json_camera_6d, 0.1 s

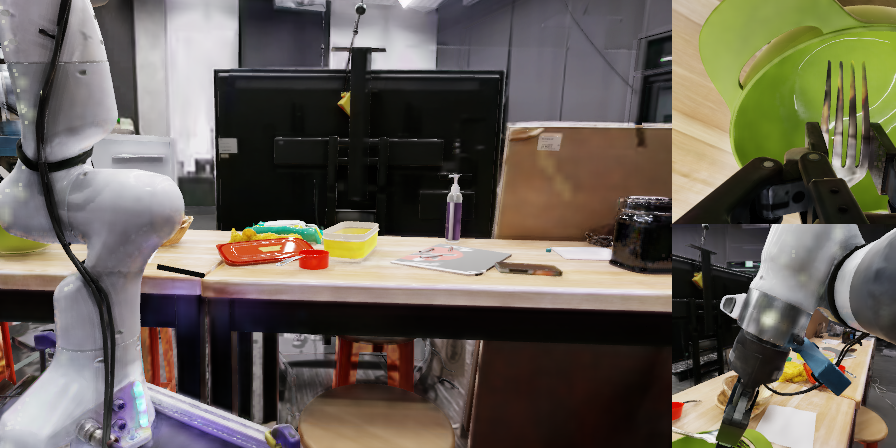R -746 -60 1017, -20 88 43, -85 7 -52, 27. Camera 229, 2 -99 -14
{"arm": {"position": [-0.746, -0.060, 1.017], "rotation": [0.486, 0.471, -0.736, -0.852, 0.066, -0.520], "gripper": 0.027}}

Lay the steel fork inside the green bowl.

{"arm": {"position": [-0.763, -0.053, 1.023], "rotation": [0.459, 0.522, -0.719, -0.861, 0.061, -0.506], "gripper": 0.000}}
